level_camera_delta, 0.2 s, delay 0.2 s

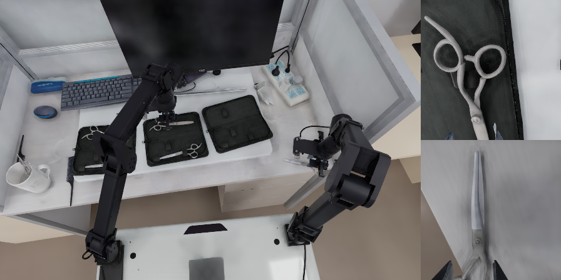R 358 879 359, -17 99 1, 21 2 98, 31. L -156 795 504, -3 100 6, -8 -6 99, 30. Camera 917, -1 89 46, 100 1 0

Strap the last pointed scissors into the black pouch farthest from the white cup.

R504527502501501497499 L510486500506538510541
